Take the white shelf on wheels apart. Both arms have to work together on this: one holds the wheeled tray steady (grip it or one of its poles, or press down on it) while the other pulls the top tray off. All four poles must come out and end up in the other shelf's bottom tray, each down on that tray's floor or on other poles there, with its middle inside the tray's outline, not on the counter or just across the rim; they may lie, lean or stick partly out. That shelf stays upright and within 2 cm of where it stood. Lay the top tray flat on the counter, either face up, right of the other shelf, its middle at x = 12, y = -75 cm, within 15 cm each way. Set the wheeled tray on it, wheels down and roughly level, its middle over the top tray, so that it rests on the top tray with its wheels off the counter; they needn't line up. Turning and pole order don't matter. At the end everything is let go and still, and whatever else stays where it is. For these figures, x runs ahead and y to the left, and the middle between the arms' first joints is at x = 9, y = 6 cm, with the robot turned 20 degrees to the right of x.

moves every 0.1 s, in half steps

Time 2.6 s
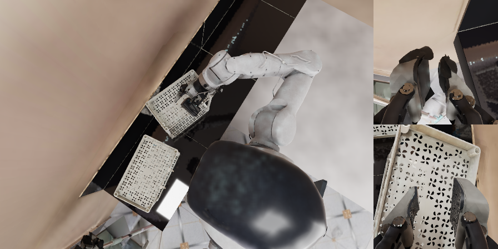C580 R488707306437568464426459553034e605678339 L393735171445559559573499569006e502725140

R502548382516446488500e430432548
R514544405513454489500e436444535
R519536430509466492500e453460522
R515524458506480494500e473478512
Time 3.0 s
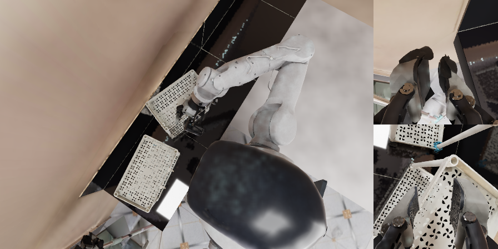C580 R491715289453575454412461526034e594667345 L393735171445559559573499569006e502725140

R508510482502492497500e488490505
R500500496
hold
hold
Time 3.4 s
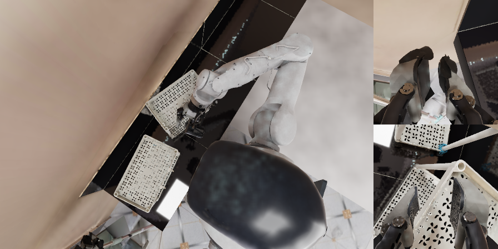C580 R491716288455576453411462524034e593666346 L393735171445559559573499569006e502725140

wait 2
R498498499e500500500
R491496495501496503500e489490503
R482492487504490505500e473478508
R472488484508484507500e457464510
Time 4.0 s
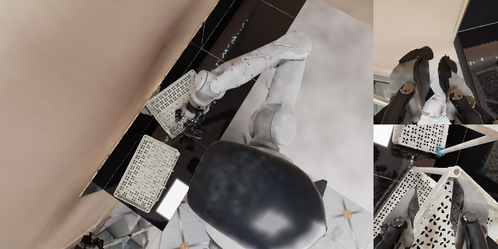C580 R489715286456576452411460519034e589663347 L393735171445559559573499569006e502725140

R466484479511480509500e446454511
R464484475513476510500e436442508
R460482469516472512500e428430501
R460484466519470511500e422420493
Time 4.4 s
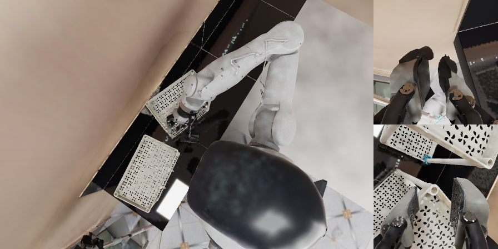C580 R481711280459577452412452498034e575650348 L393735171445559559573499569006e502725140

R463486461523466508500e417414481
R467488461526462508500e415408468
R470492460526460508500e416404453
R474498465529460505500e421402437
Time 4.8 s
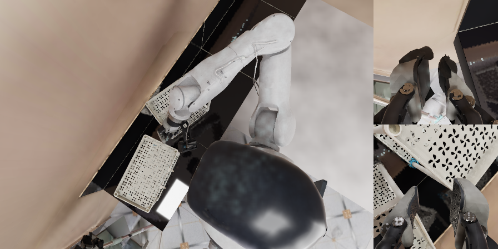C580 R475709271468583455420451466034e559632340 L393735171445559559573499569006e502725140

R478504469533460502500e426404424
R482506474534460501500e433410412
R490510481535462499500e442418403
R494512490536464497500e450428396
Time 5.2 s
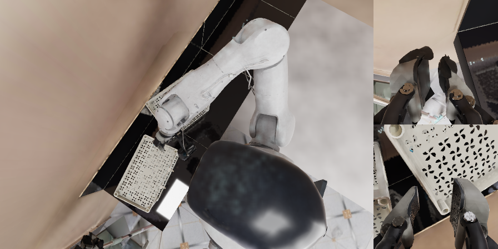C580 R472711266480593468435463434034e545615322 L393735171445559559573499569006e502725140

R497512498536466493500e457440393
R497510505536470493500e466452394
R497510510533474494500e474462400
R499508513532478493500e479472408
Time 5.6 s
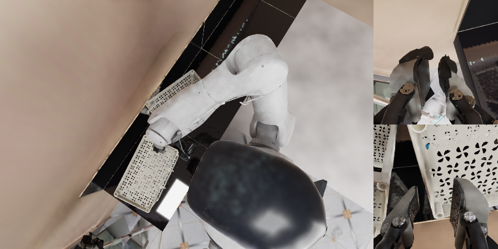C580 R472713267490599489449485415034e538605302 L393735171445559559573499569006e502725140

R500506516527482492500e486480419
R501502514522486494500e491486435
R500500512516490495500e494492453
R499500506510494499500e498496471
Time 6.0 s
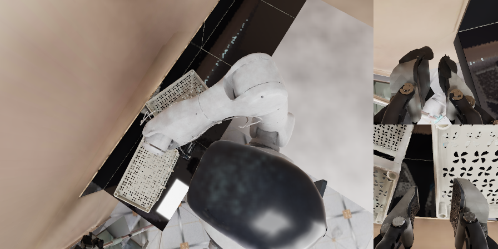C580 R473714269495600502457500410034e536603290 L393735171445559559573499569006e502725140

R498500503e500498488
hold
hold
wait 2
L506508501e506500497
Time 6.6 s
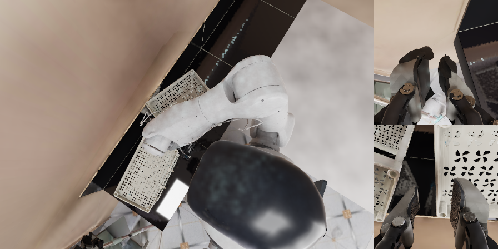C580 R473714270495600503458501409034e536602289 L393735171445559559573499569006e502725140

L520532505497504498500e523502492
L544564511491506495500e546504487
L571590517490510494500e570504482
L599610524489514491500e590498475
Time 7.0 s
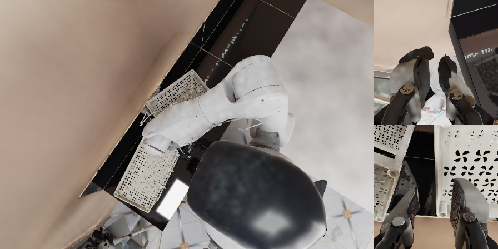C580 R473714270495600503458501409034e536602289 L403749173448563558576502565006e512725137

L628624526488518489500e603490471
L656626533489522487500e616478469
L680620535493524484500e621466469
L700606537498526483500e621452469
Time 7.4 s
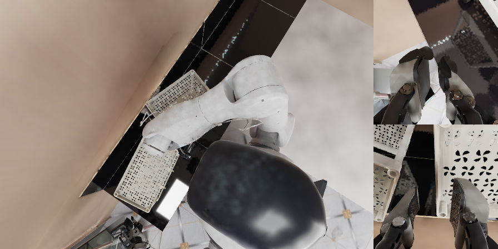C580 R473714270495600503458501409034e536602289 L433772180462570561585500553006e534720131

L711586536502526480500e617440472
L714562535506524478500e606432475
L704538532510522478500e594428479
L684520528511518481500e580430485
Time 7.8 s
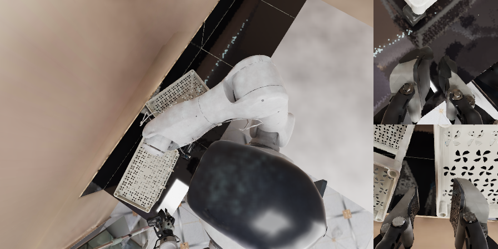C580 R473714270495600503458501409034e536602289 L473783187482570569591486538006e554708126

L655506523510514483500e563436490
L618496518509510484500e545450493
L569494511505506491500e525470496
L529498505e512486500
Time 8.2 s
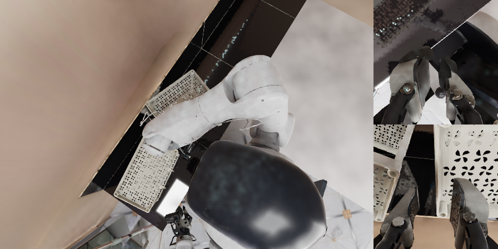C580 R473714270495600503458501409034e536602289 L493783190492568573592477531006e562699125

L508498502
hold
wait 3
L497496530510496499500e501514514
L484486606534490501500e502546549
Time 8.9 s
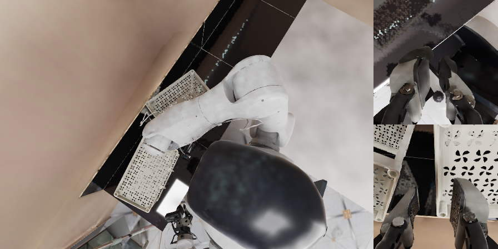C580 R473714270495600503458501409034e536602289 L493782195490563577592475532006e562701129

L468460695560484504500e495578591
L461426744573486504500e485590616
L463404734570492505500e475578614
L475420663549496507500e477550581
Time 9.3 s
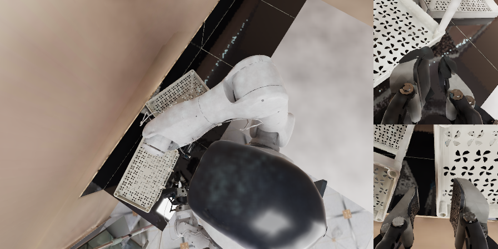C580 R473714270495600503458501409034e536602289 L487768238482522596590465525006e560715147

L489464569521498503500e488520534
L497496514
hold
hold
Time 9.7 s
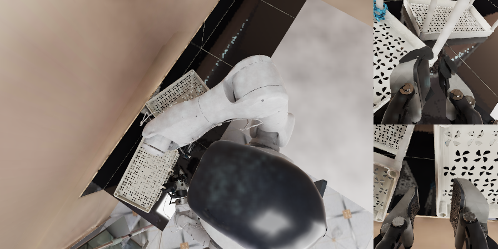C580 R473714270495600503458501409034e536602289 L486765244481516597590464523006e559718151

hold
L496504500497500501500e498502499
L485510503494496499500e496504503
L469516506488492498500e493506505
L457520508484488496500e490510510
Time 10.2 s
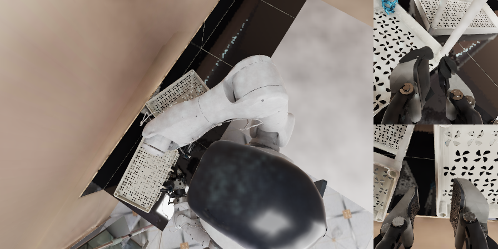C580 R473714270495600503458501409034e536602289 L481769244477524594588464530006e558719152

L447522509483484493500e488512514
L445526508481482489500e484514516
L448526507479482484500e483514518
L455526507480482478500e480516519
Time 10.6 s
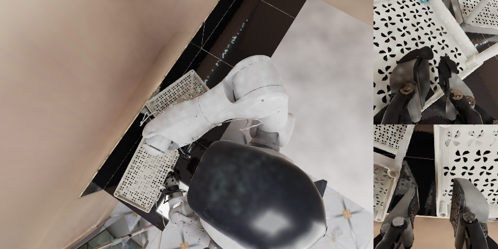C580 R473714270495600503458501409034e536602289 L471776244469541586579461547006e555721155

L465524505481484473500e480516519
L477520508483486470500e479514520
L490512510487488470500e480514519
L502508513490492469500e483512518
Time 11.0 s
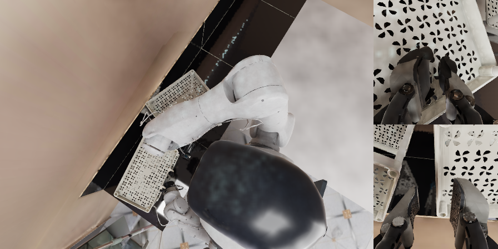C580 R473714270495600503458501409034e536602289 L468781245473559576563451560006e551724158

L511504513492496470500e483510518
L513498514496498475500e485508514
L514496512497498480500e490506510
L509496508498500487500e494504506
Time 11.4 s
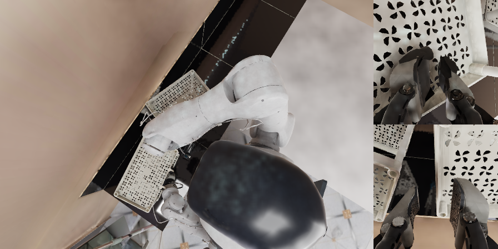C580 R473714270495600503458501409034e536602289 L471782247482566573552443564006e548725161

L503494506e496502503
L498496503
hold
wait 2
R500512500500500500490 L499502502
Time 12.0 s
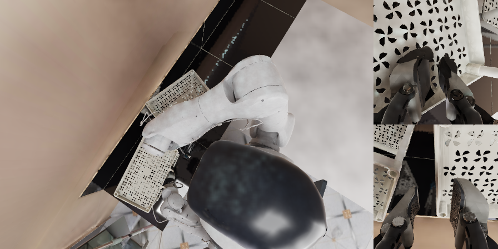C580 R472714270495600503458501409032e536603289 L471781247483566573552443563006e548726161

R500524500500500500490 L499506502502500501500
R503532499499500497494 L498510503
R503534499 L499512502
R503524499 L497508501501500503500
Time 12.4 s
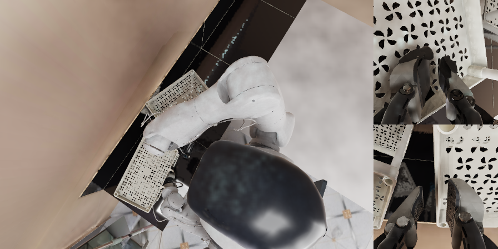C580 R472719270495600503458500409024e533604289 L470782248483565574552442563006e547726161

R503520499501500498490 L503512495499500502500
R503522499500500500490 L509518489495500497500e494500485
R504518497500500500479 L512522486494500494500e494500485
R504510497501500498484 L512526484494502494500
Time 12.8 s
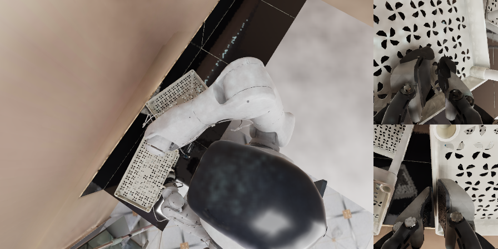C580 R472722270494600503458500409005e531605289 L471783248483565574551442563004e547726160

R501504498501500498494 L513526482493500496500
R503502499 L513528482491500495500
R503490499 L513528482491500495500
R503478499 L513526482493502496500
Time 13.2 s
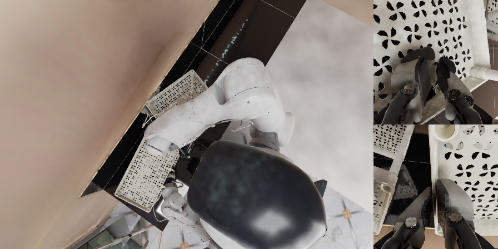C580 R472721270495600504458501409004e532605289 L471783248483565574551442563003e547726160

R500470500 L513526482493502496500
R500468500 L513526482493500496500
R498468499 L511526481491500495500
R498478499 L510526483491500495500
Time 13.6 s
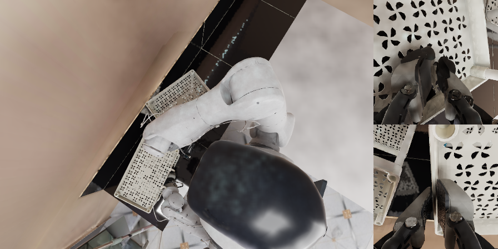C580 R473716270496600504458502409004e535603288 L471783248483565574551442563003e547726160

R498480499 L509524484493500496500
R498476499 L508522486495500497500
R497474498 L508520486
R495476497 L505518487495500497505
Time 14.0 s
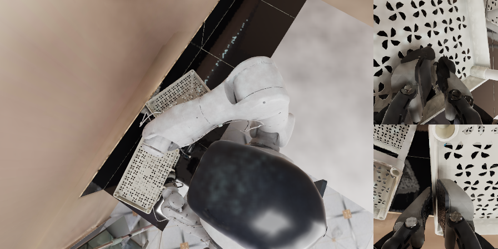C580 R473713270496600504458502409004e537602288 L471783248483565574551442563003e547726160

R497478498 L504516489
R497478498 L504516489496500500500
R497482498 L504516489
R497486498 L505512491
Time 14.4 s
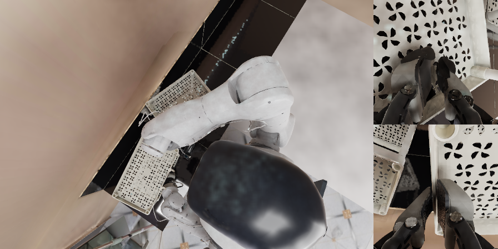C580 R473710270496600504458502409004e538601288 L471783248483565574552442563003e547726160

R498488499 L503508495498500499500
R497490498 L502506497
R497490498 L502504497500500500500
R498490499 L499502497
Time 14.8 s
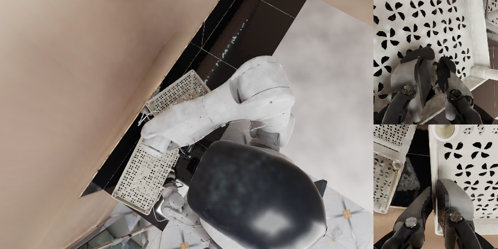C580 R473709270496600504458502409004e539601288 L471783248483565574552442563004e547726160

R498490499 L498500499
R497490498 L497498501501500503500
R497490498e507496492 L496496503
R498490499e507496492 L498494503
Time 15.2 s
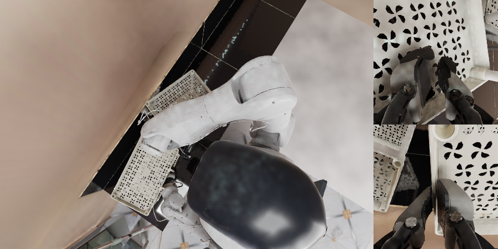C580 R473707270495600504458501409004e540600287 L470783248482565574552442563004e547726160

R498492499 L498492503502500501500
R499494497 L495492504
R499494497 L495492504503500504500
R498494499 L495492504
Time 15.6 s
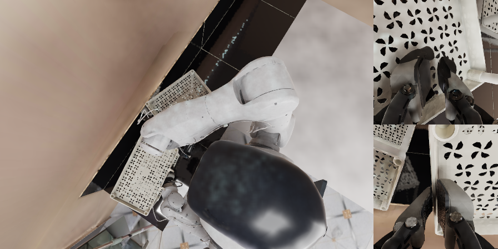C580 R473706270495600503458501409004e540600287 L469781249481563575553442562004e546726160

R498496499 L498494503
hold
hold
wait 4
R501500507e502500501
